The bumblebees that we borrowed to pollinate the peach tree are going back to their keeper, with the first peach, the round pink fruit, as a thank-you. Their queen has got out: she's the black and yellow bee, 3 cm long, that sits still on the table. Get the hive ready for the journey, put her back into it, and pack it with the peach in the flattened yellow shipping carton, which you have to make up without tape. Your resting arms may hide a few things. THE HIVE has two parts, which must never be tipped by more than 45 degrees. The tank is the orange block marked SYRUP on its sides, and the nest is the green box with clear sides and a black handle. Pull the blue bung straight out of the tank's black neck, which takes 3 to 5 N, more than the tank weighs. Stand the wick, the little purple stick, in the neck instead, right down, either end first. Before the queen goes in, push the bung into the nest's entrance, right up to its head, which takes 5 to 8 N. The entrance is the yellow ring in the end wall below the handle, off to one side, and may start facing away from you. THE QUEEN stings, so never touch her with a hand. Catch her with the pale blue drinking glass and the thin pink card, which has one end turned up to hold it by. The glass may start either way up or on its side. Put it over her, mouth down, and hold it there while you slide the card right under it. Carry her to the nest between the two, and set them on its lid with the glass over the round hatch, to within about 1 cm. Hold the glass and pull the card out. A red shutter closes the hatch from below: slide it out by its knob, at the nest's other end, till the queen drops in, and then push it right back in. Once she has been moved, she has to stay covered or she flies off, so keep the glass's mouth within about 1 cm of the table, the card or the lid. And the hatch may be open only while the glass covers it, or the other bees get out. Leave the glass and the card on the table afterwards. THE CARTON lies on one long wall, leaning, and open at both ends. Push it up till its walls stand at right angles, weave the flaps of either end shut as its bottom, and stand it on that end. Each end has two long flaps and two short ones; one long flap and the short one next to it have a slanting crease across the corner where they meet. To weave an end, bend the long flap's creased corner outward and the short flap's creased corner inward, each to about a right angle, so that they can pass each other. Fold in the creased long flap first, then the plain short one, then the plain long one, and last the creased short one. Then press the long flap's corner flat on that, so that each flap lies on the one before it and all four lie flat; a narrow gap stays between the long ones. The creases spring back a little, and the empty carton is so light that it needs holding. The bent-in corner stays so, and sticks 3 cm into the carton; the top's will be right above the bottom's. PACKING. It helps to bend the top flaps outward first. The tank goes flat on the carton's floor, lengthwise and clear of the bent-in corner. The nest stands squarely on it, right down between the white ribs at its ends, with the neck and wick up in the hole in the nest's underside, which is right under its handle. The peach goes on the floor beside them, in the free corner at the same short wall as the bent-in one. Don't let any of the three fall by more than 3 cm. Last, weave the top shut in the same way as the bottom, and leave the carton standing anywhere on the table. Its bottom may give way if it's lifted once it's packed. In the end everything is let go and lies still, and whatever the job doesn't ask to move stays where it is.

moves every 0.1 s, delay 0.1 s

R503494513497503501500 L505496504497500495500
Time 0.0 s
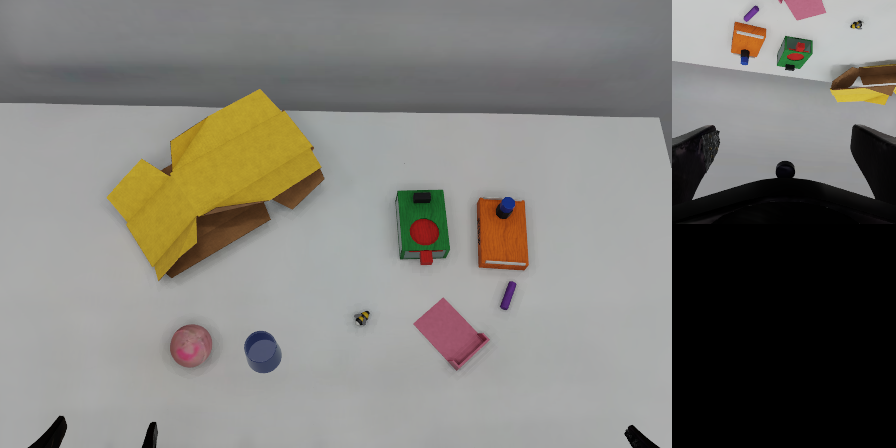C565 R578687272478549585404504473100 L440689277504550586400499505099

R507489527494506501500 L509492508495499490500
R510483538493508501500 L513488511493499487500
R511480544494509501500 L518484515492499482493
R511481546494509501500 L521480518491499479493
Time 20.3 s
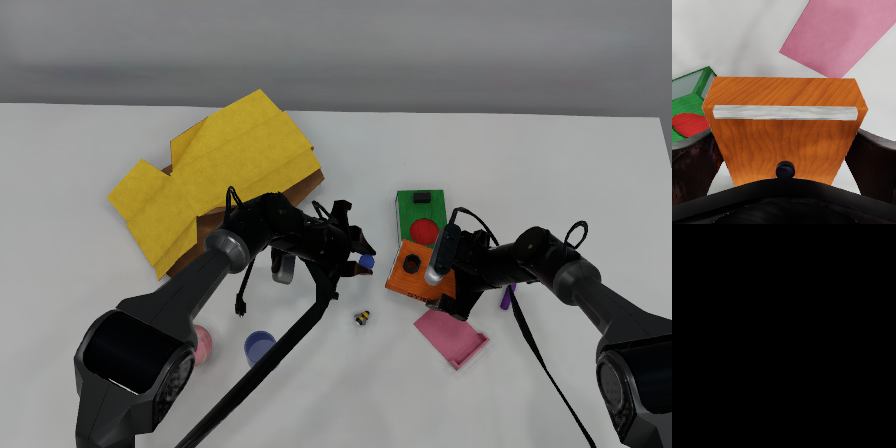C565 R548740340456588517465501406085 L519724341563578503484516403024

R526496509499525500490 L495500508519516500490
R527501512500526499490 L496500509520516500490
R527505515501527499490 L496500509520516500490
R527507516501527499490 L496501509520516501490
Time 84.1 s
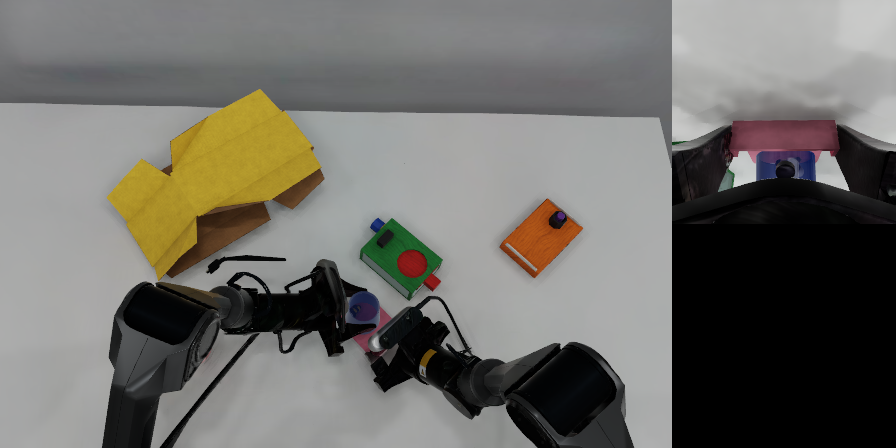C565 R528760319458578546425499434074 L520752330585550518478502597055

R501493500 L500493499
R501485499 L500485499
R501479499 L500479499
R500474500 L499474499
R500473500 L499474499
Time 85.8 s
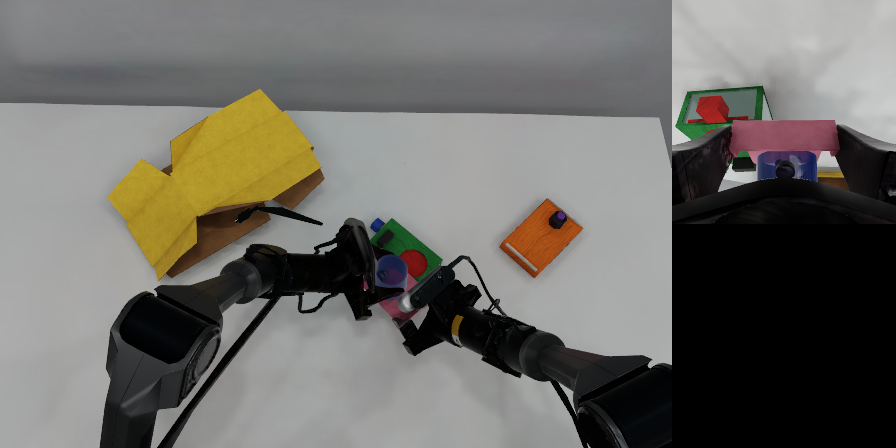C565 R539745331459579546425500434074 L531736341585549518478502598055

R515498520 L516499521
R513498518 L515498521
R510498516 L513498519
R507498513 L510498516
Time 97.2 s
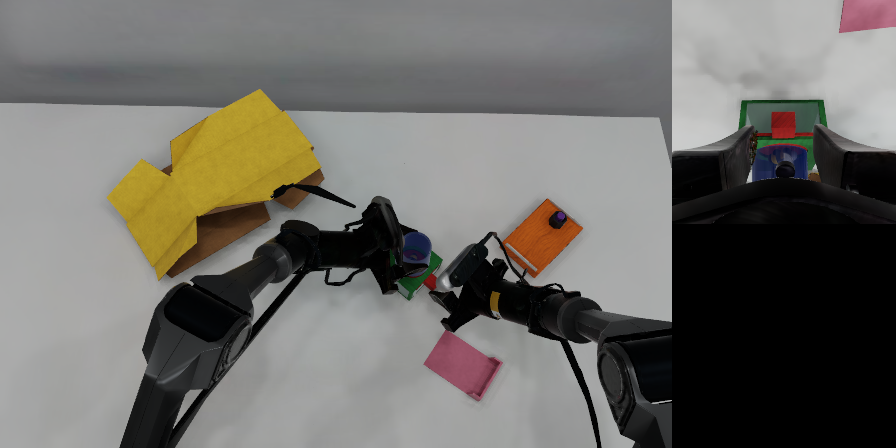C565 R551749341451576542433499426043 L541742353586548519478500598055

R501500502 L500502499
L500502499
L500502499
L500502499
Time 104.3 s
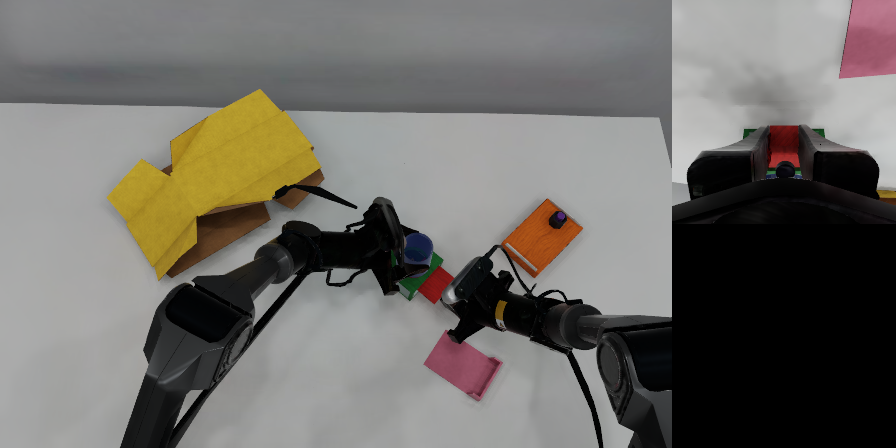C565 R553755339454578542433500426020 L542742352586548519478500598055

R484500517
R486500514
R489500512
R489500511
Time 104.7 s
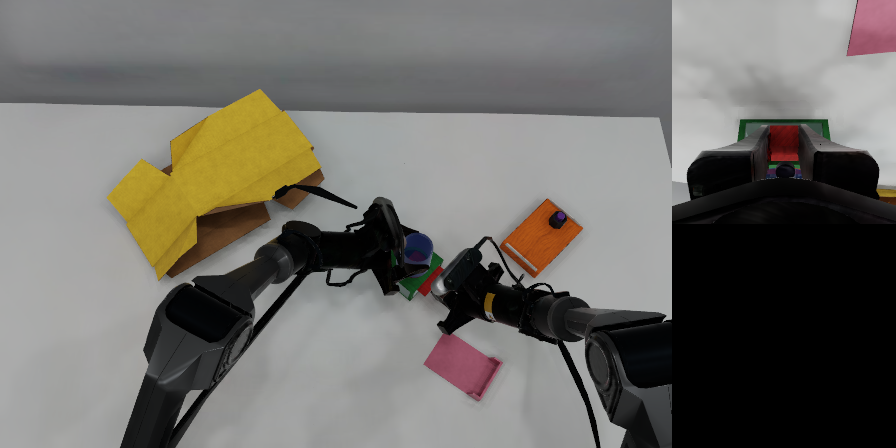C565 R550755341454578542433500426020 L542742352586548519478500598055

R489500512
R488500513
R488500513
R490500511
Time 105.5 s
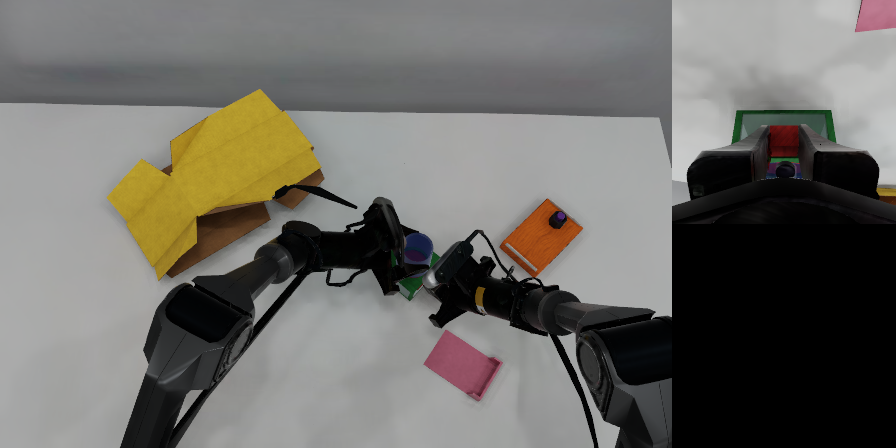C565 R547755344454578542433500426020 L542742352586548519478500598055

R496500505
R496500505
R496500505
R496500505
R497500505
R497500505
R497500505
R496500505
R496500505
R496500505
R498500504501500501506
R499500503
R499500502501500501514 L499486499
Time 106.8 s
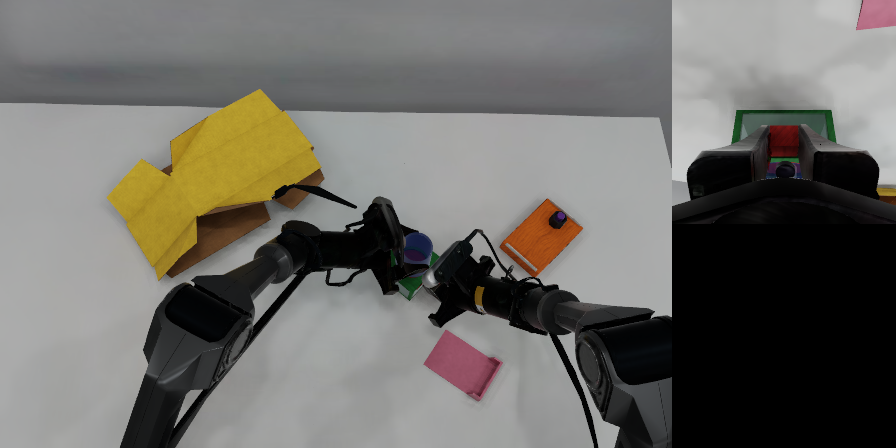C565 R547755344454578542433500426020 L542742352586548519478500598055

R500500501501499501510 L499472499
R500500501501499501517 L492470497499498500490
R499498502502499501511 L486468498501496500490
R498497502502499501507 L476469499503493498490
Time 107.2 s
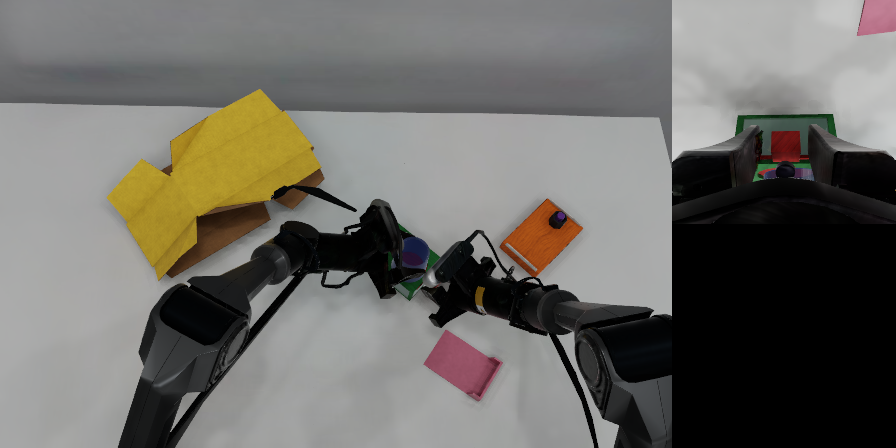C565 R548756344454578542432499427041 L539742348584552517478504597055

R497497501 L468469500505491497490
R497497501 L461469503506489496490
R497497501 L473469508507491496490
R497497500 L473468509507491496490
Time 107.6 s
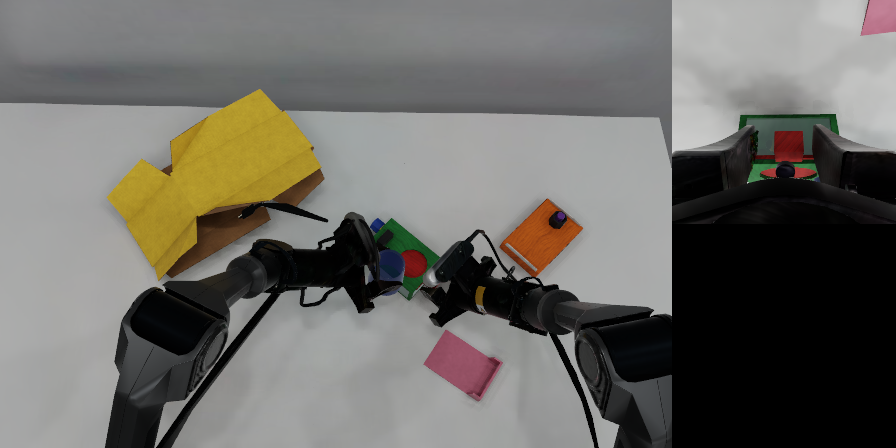C565 R548756344454578543432500427042 L528742344581554521471506596055

R497498500 L470468508507491496490
R498498500 L463467506508489496490
R498498500 L476463511510492494490
R502491497 L479456513512492493490
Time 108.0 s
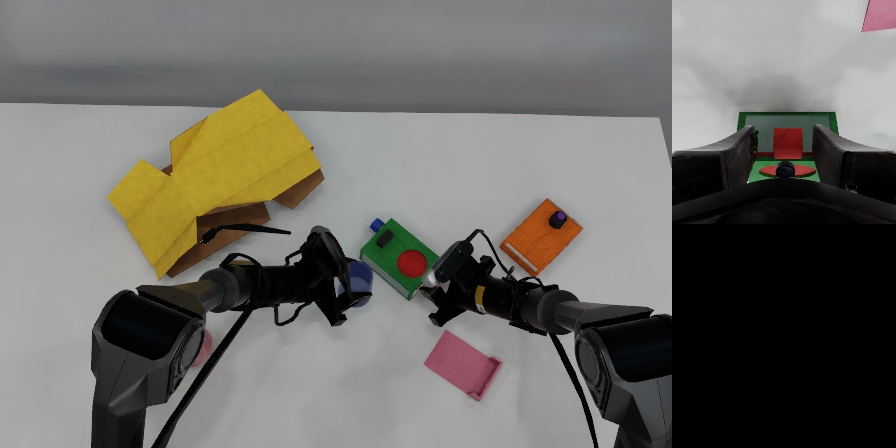C565 R547755344453577543432500426042 L515745340577558527461508592055

R506483494 L477454512512492493490
R509476492499500499500 L470454509512491493490
R507480494 L481455513512494492490
R504485498498500497500 L480456514512493492490
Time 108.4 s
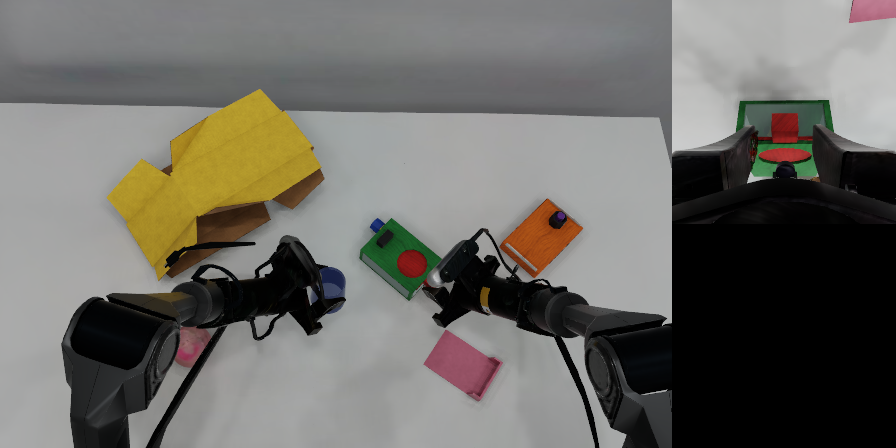C565 R548751343452577543433499426042 L504744338573560534453507588055

R502488502497500495500 L476456513512492492490
R500487505497501493500 L470456510513491493490
R500488507499501494500 L480458514513493493490
R500491506503502494500 L478459515513493494490
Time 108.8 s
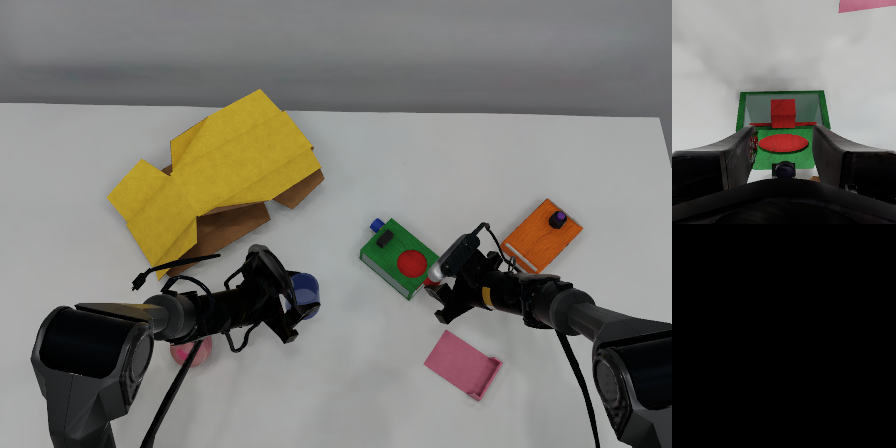C565 R548747343454580539433498426042 L493743335570560540446508584055

R502494505508502494500 L474460515513492494490
R503495506511503494500 L467461512514491494490
R504496504508503495500 L477462516514493494490
R504497504507503493500 L476464517514492495490
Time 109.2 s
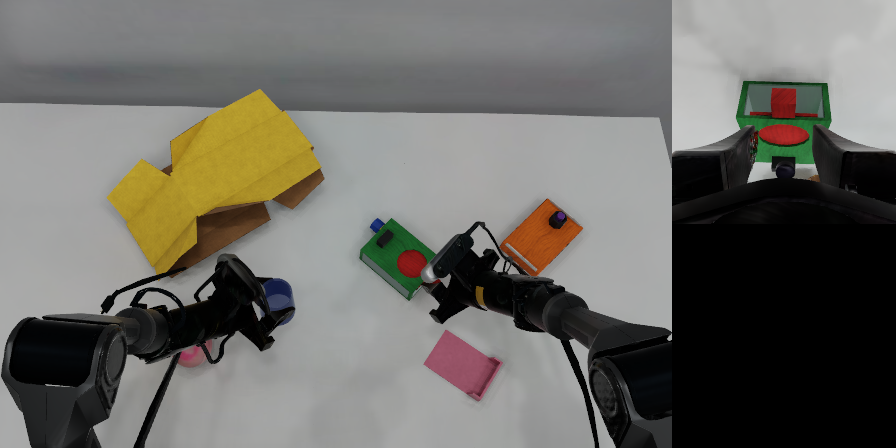C565 R547746344458579545432505427042 L483742332566559545439508579055

R504497503507503491500 L471465518514491496490
R504497502508502488500 L464467516514489496490
R504497501506502491500 L473467519514491497490
R504497500503501491500 L472468520515491497490
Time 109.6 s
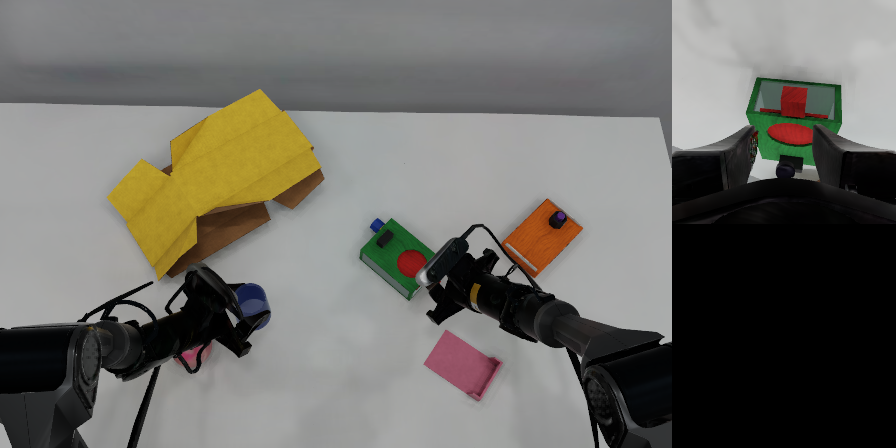C565 R547746345466578552432518429042 L471743330561559552431508572055

R503497500502501490500 L467469520515491498490
R503497500502501488500 L459471519515489498490
R503496501502501491500 L469471520514491499490
R501495502498501492500 L470473519514492500490
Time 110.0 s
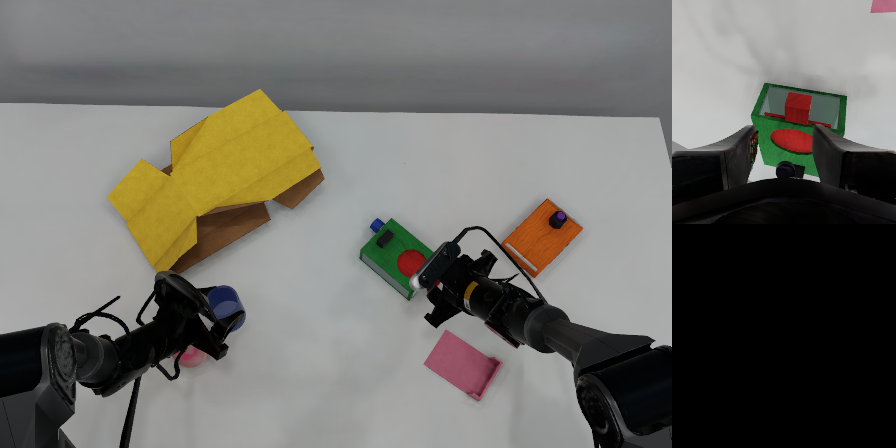C565 R548746344474580553434525430042 L462743330556558559424508564055

R500494502494501493500 L466476518514491500490
R500494502491501491500 L458477518514489500490
R500495501493500494500 L468477519514492501490
R498496499492499498500 L467480518513492502490
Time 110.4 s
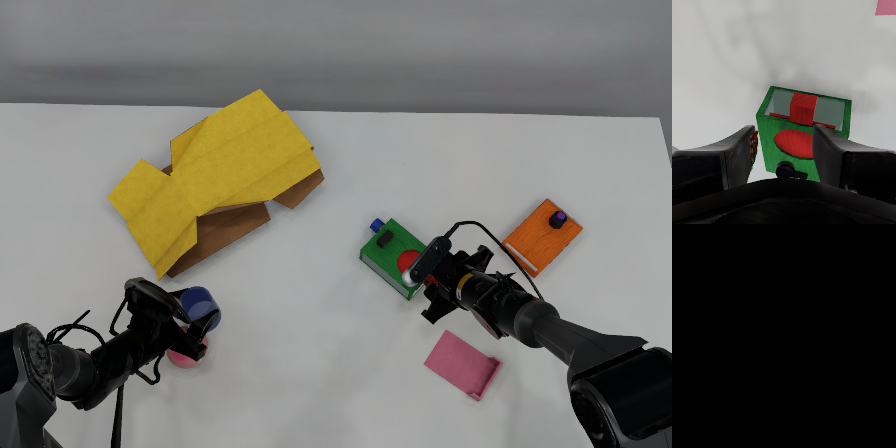C565 R549745345482585550435528429042 L451743330549557566417507556055

R498497498492499503500 L463483517512491502490
R499498498491499504500 L455485517512489502490
R499498499493499504500 L464483518512492502490
R498499498494499506500 L463483518512492503490
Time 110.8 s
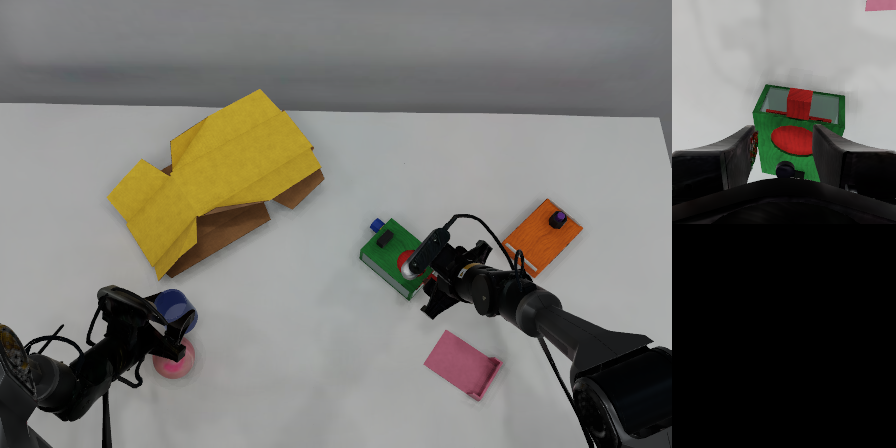C565 R548744345480588544435521427042 L441746329542557571412508546055

R498500498494499508500 L459482519512491504490
R497501498494499511500 L451483520512489505490
R497501498495499509500 L460481521513491505490
R496500498496498512500 L463485521513492506490
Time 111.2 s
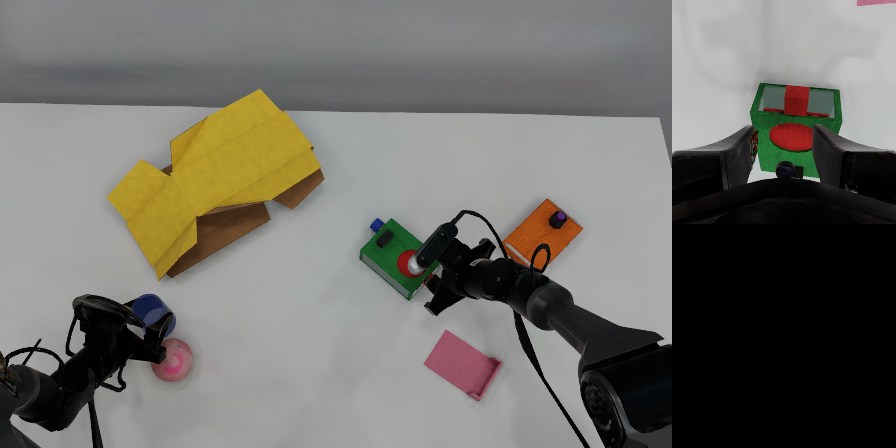C565 R548744345473588540433512427042 L431748328534558574407508536055

R495499498497499516500 L463490521513493506490
R491498502496499511509 L467498522512494506490
R486498503494498504509 L472501522512495506490
R487498502494498500505 L478495522512497506490
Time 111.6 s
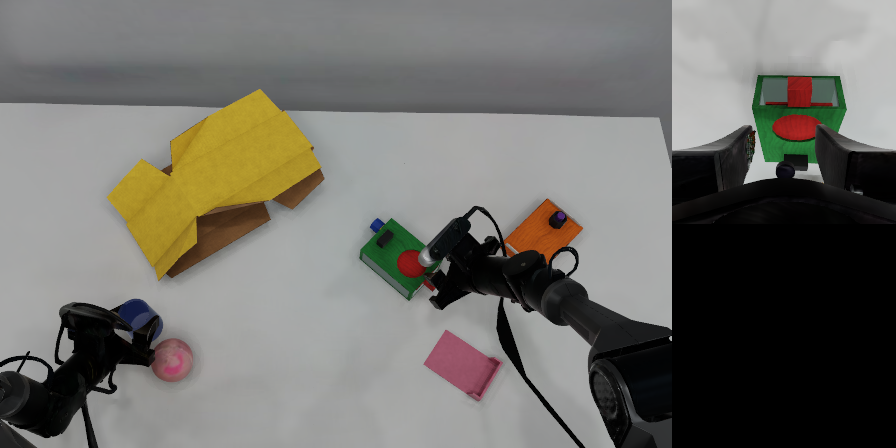C565 R548743347464584539431504428048 L425753328531556577406508532055

R486501503493498497524 L480493519509497506490
R485505502492498495524 L481492517506497506490
R486507503491498495512 L481492515505497506490
R490506500493498496500 L481492515505496506490
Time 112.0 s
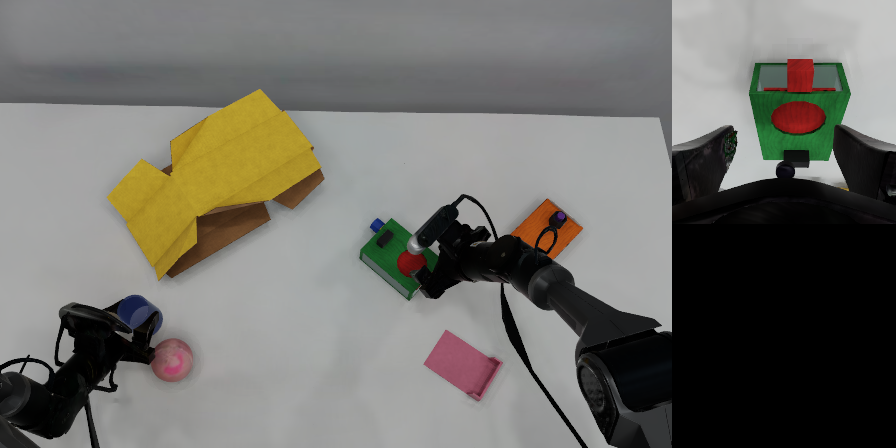C565 R544743350466588535431503427073 L425753330531552580406506533055

R492507498494498497525 L481494515505496506490
R494507499495499497525 L481496515504497506490
R493507500495499496513 L481497514504497506490
R493506500495499496500 L481499514504497506490
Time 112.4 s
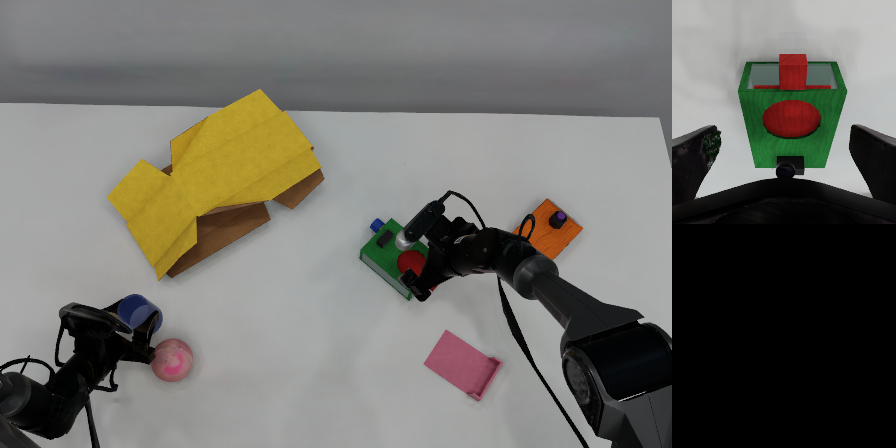C565 R542745351469590530432501426098 L425753330531551580406505533055

R493506500495499496500 L481500514503497506490
R494506499495498497500 L481500513502496506490
R497504498496499498500 L481500513502496506490
R499503496497499499500 L481500513502497506490
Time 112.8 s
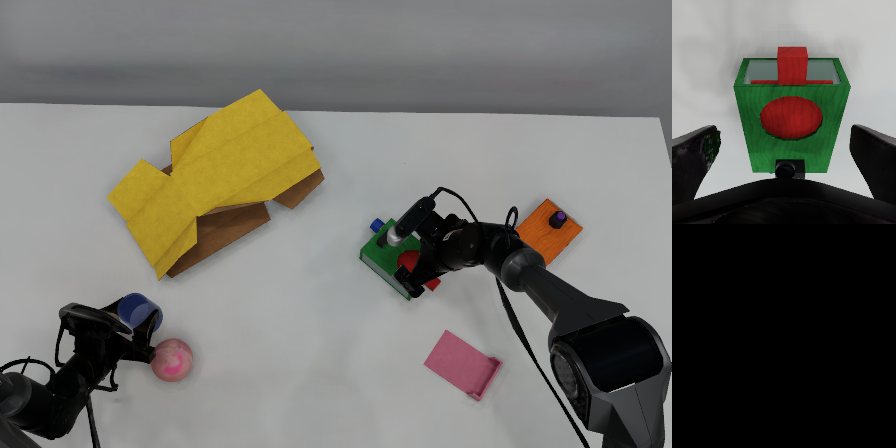C565 R540747352472592527432501426098 L425753331531549581406505533055

R499501496 L481500512502497506490
R499501496 L481500512501497506490
R499501496 L481500512501497506490
R499501497 L481500512501497506490
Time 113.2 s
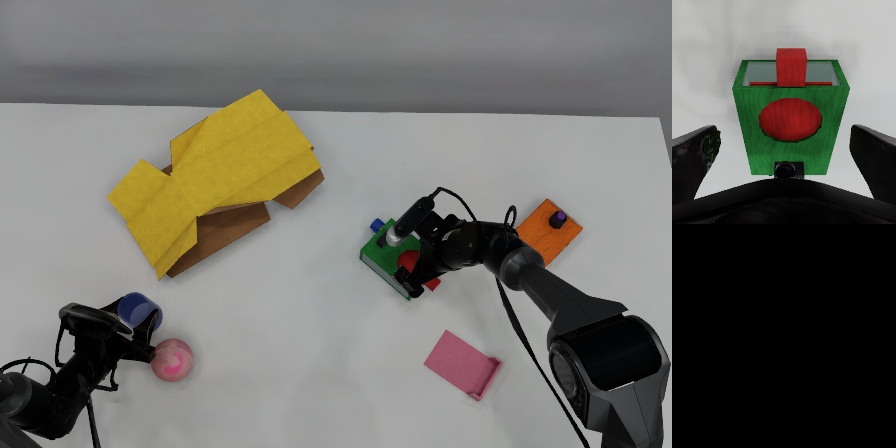C565 R540747352472592526433500426098 L425753331531549582406505533055

R499501498 L481500512501497506490
L481500512501496506490
L481500512501496506490
L481500512501497506490
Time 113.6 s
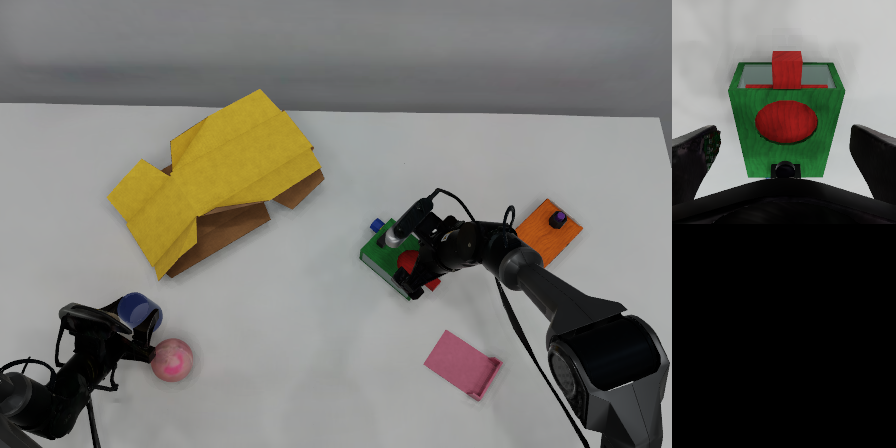C565 R540748351472593525433500426098 L425753331531548582406505533055

L481500512501497506490
L481500512501497506490
L481500512501497506490
L500500500500500500490
hold
L497500502
L496500503
L496500503
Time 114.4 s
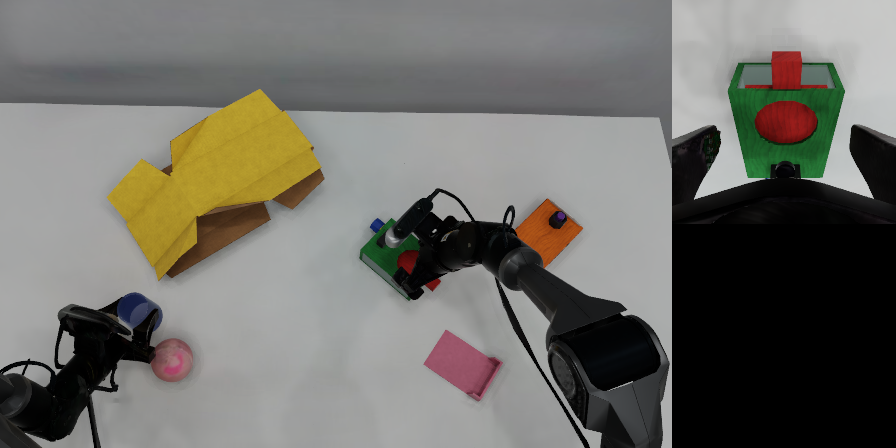C565 R540748351472593525433500426098 L425753331531547583405506532055

L496500503
R496510503 L496500503499500502514
R493520506 L497500503499500502512
R491527508 L497501503499500502510
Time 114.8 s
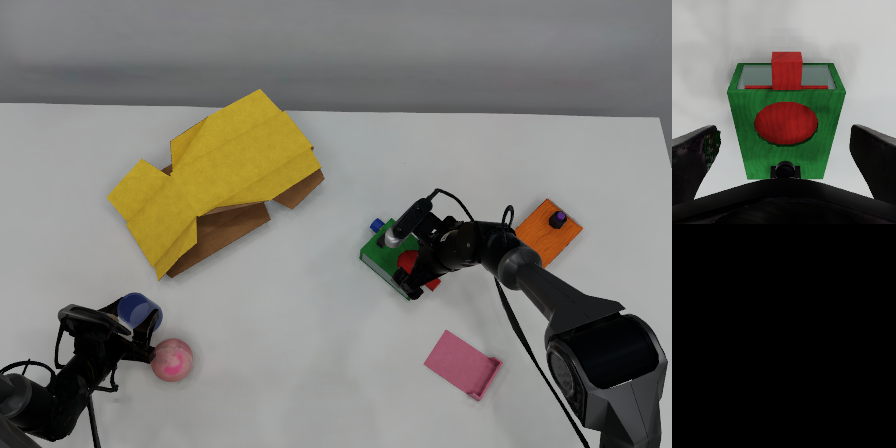C565 R539750351473593523433499426098 L425756329531552579406508532065

R491528510 L496491508505500502500
R492520510 L495480510507499502500
R493512509 L495473510507499502500
R495504508 L496468508506499501500
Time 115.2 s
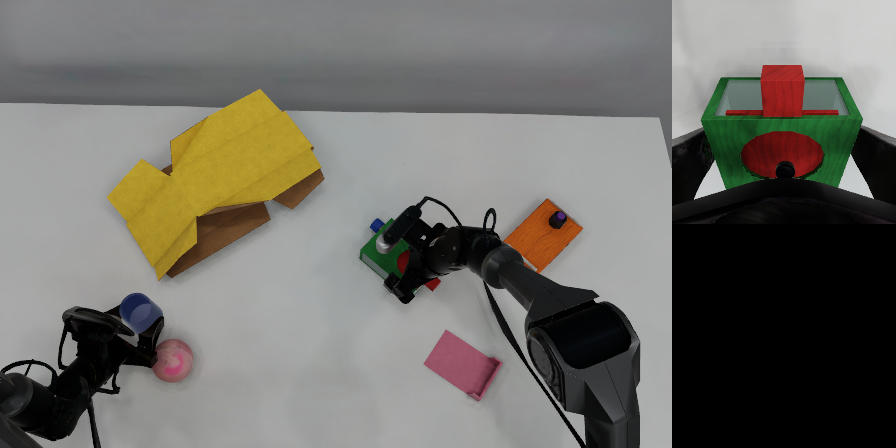C565 R537759352473594522434499425098 L425755329531553579406507532065

R498500507 L498468505504500501500
R499498506 L499470503
R499498505 L500472502
R499498505502501500460 L502470503502501503500
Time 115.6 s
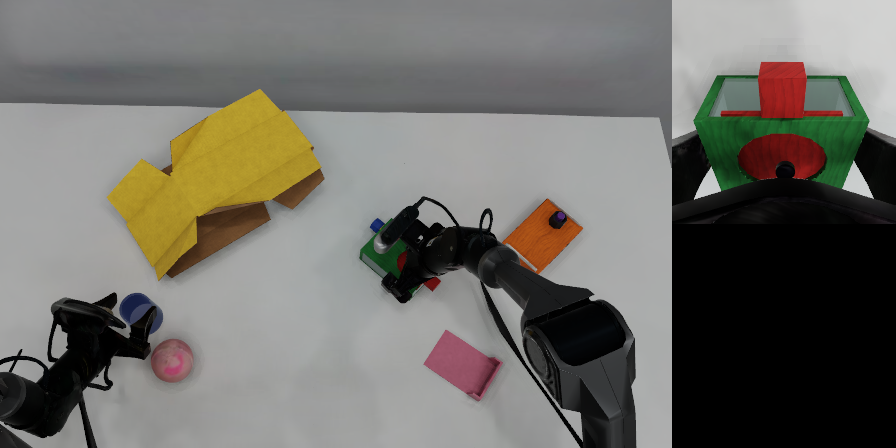C565 R536760353473594523434499425098 L424746331530551581405506532065

R499498505502501500460 L503467503502502506500
R499498504502501500460 L505474506503504513500
R499499503501501500460 L506483509503505518500
R500499503501500500460 L508490511503507523500
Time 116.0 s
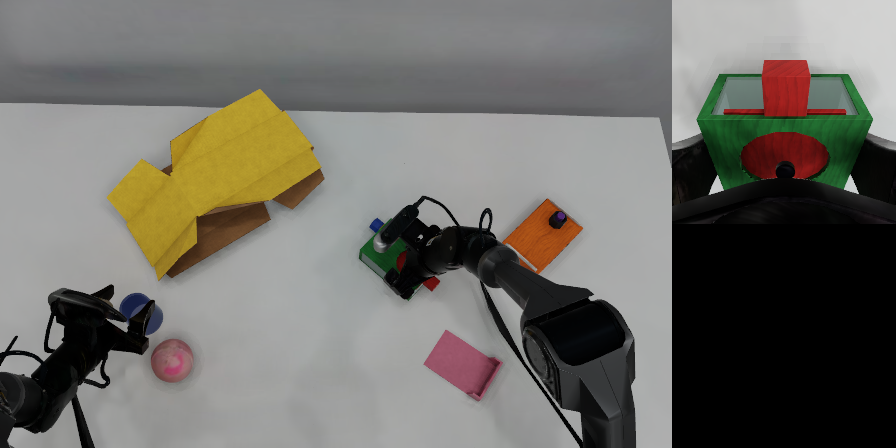C565 R536759353473593523433499426083 L427739331529553579407496536065

R500499503501500500460 L505491513504506525500
L505491515503507525500
L505490515502507525500
L506489517502507525500
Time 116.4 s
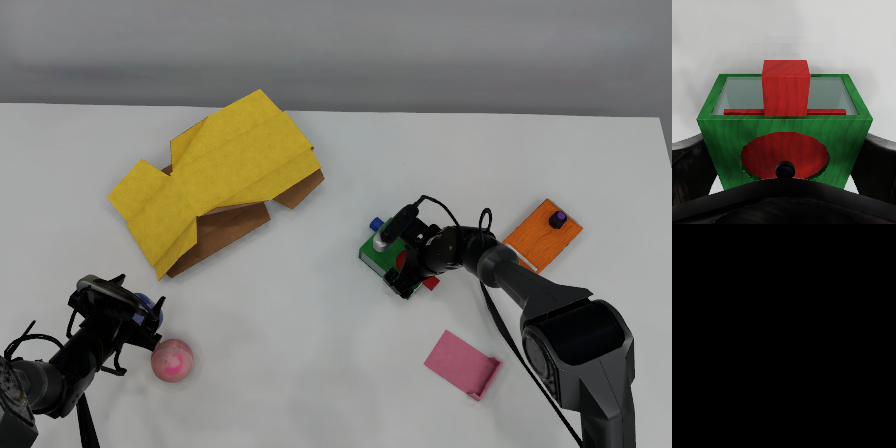C565 R536759354473593524433499426083 L430738334522560577415473546065

L505488519502507526500
L506486522502508525500
L506486523501508525500
L509485525499508524500
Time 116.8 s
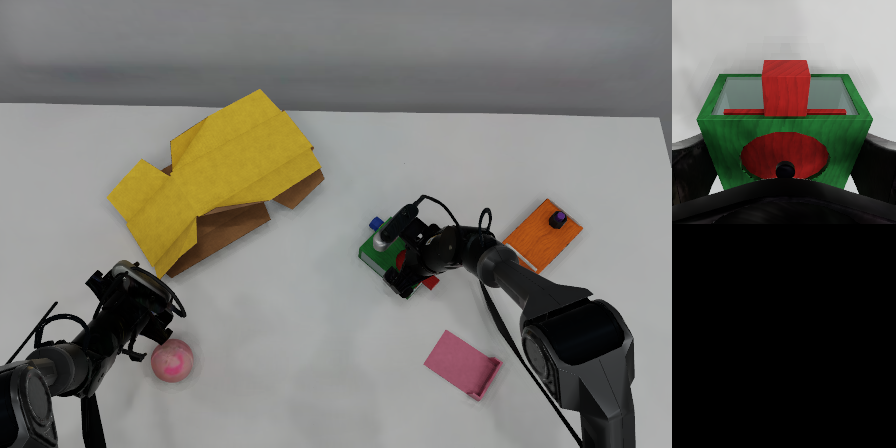C565 R536759354473593524433499426083 L433738338514565574429455554065

L511484526498508523500
L513483527496509522500
L515483528495509520500
L518482530491510515500
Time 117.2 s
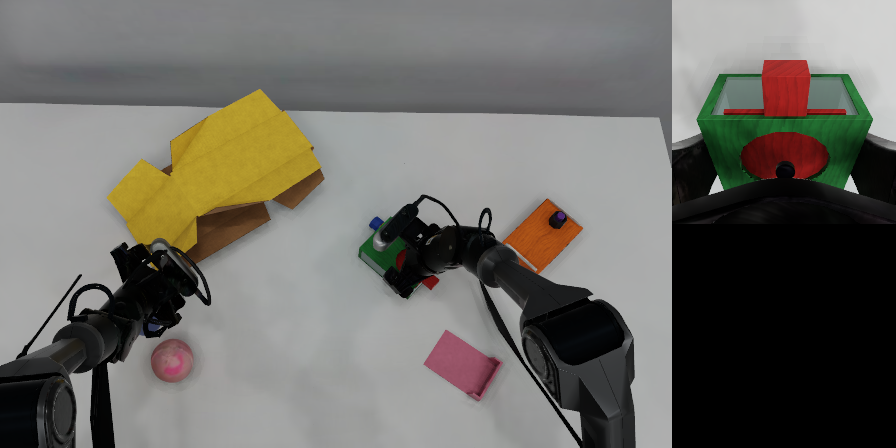C565 R536759354473593524433500426083 L438735346504573568452442566065

L522482531488512510500
L523485530487513501481
L522488526488514495481
L517491517493511494489
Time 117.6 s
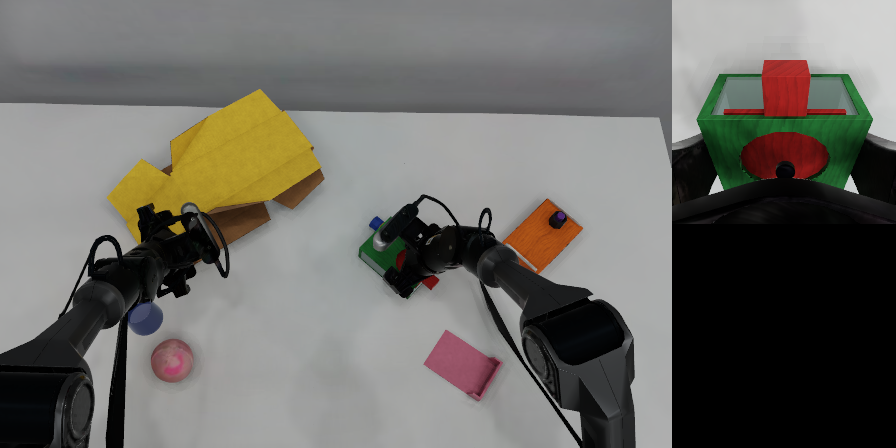C565 R536759354473593524433500426083 L444731354506581558465447578053

L514491516495509492478
L510491516496508492479
L509490517496508492489
L507490514497506493500
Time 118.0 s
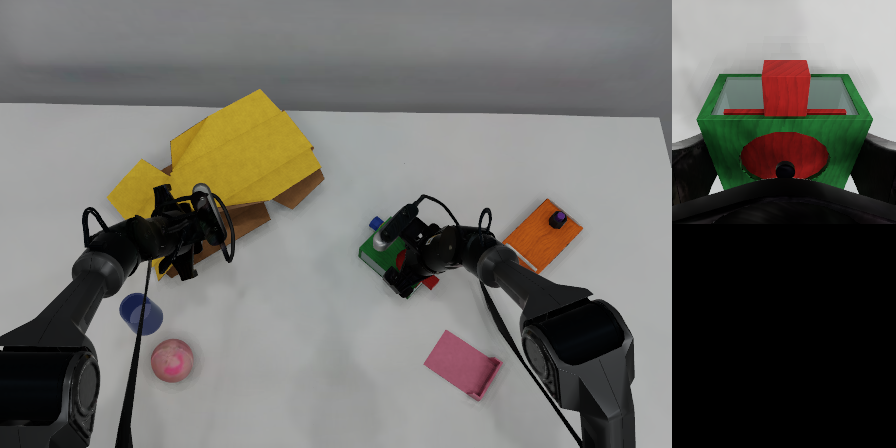C565 R536759354473593524433500426083 L450730359520585549471457586027

L505491512498506493500
L504492511499505493500
L504491511499505493500
L504491511500505493500
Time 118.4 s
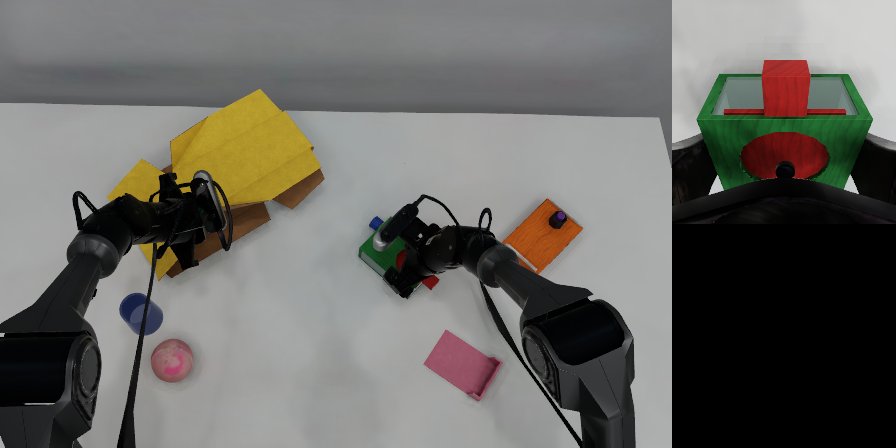C565 R536759354473593524433500426083 L453729361529585543474463589026

L504490511500505493500
L503491510500505494500
L501492508501503496500
L499493506
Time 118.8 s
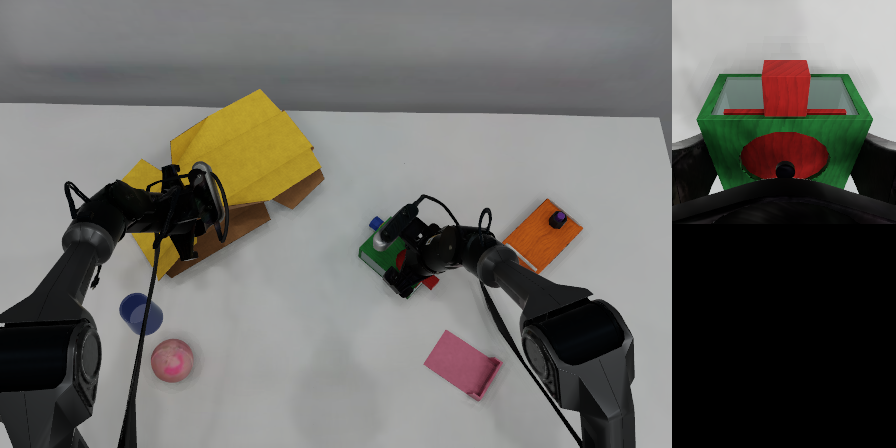C565 R536759354473593524433500426083 L455729363537584539477467592026

L498493505
L498493506
L498493506
L498494504
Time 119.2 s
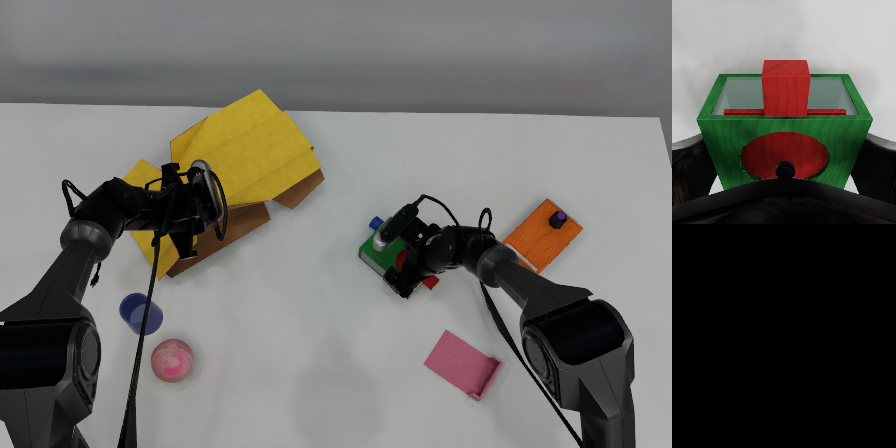C565 R536759354473593524433500426083 L455728364538584540477467592026

L499496502
L499498501
L499498501
hold
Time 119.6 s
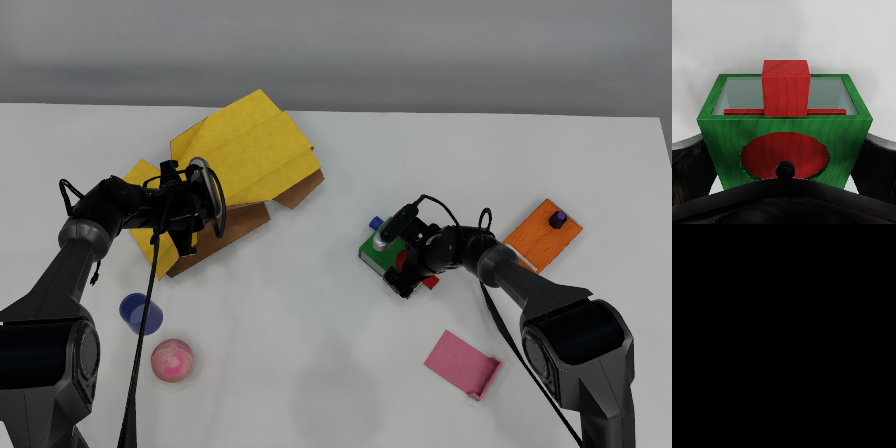C565 R536759354473593524433500426083 L455727365538583541477466591026

hold
hold
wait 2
R502488499500502500490 L506507503500500499500
R504476498500503500490 L512514507
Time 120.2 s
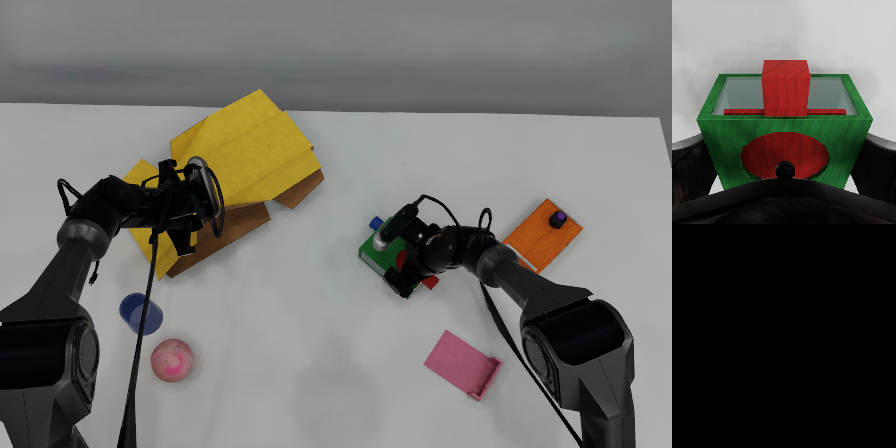C565 R536759354473593524433500426083 L454727365538583541476466591026

R513475494500510501490 L515522511
R521477489500516501490 L517527513
R528485487499522501490 L513523513
R532489488500525501490 L509517511
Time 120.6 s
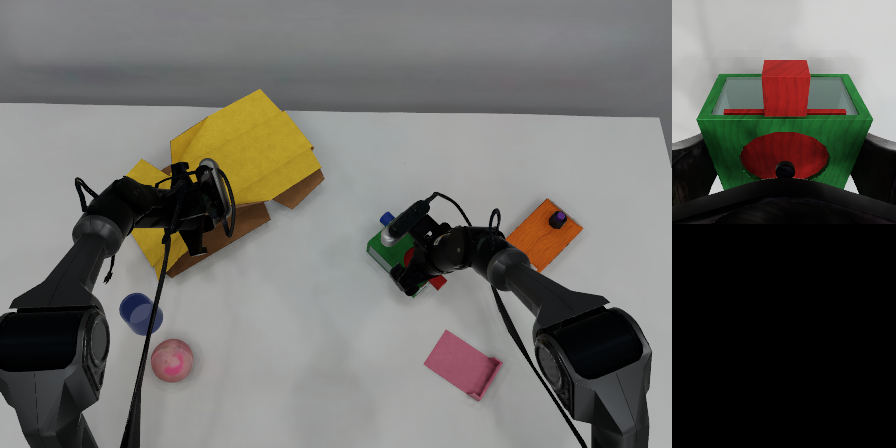C565 R540753352476593527425500433083 L458734367540583539476468592026

R532489489501526501490 L505509508
R532487490501526501490 L503505505
R532487491501526501490 L503503503
R532487490502526501490 L503502503
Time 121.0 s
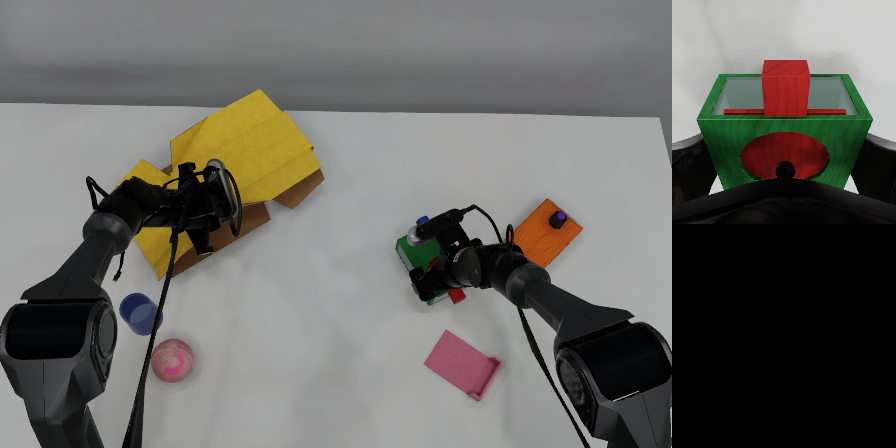C565 R551751348485594531410500457083 L459736369540583540476468592026

R532488490502526501490 L502503502501499500474
R532489489502526501490 L502503502501499500474
R532489489502525501490 L502502501501500500487
R532489489501525501490 L501503500
